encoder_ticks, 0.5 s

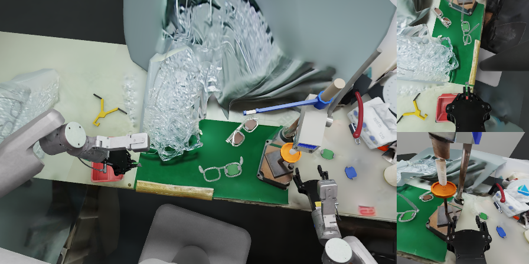R joints 6 73 -51 -115 53 -3 -23, 430 -256 95, 86 28 -43, 38 -91 17, 60. L joints -57 92 71 -122 -41 41 -53, 288 265 133, 7 -42 -91, -92 -38 10, 5. Camera 195 28 1003, 27 8 -96, 30 -96 0
2112,2883,1466,739,2649,2015,1788,60,1398,3097,2855,659,1579,2517,1443,5

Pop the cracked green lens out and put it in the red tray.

2244,2743,1550,875,2946,2303,1681,60,1585,3148,2752,745,1737,2352,1410,0
